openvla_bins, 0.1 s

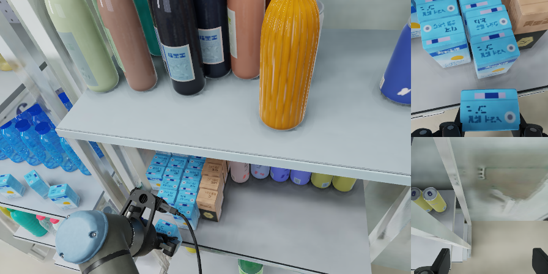R 463 33 348, 25 22 94, 96 11 -27, 88. L -100 245 708, 30 31 90, 88 28 -38, 50. Camera 757, -12 -65 -75

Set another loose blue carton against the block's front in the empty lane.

128 128 128 128 128 128 255 121 121 134 128 125 123 29
